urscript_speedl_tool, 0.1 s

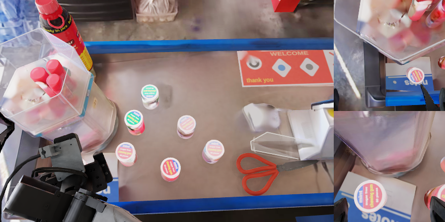R -198 566 126, -27 71 65, 93 2 36, 80. L -320 395 150, -1 88 47, 100 1 0, 98. Camera 711, 0 91 41, 100 0 0

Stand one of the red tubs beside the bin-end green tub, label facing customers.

speedl(in_tool([-0.047, -0.060, 0.036, 0.12, 0.02, -0.09]), a=5) # right
rq_move(46) # right
speedl(in_tool([0.000, 0.000, 0.000, 0.00, 0.00, 0.00]), a=5) # left
rq_move(0) # left
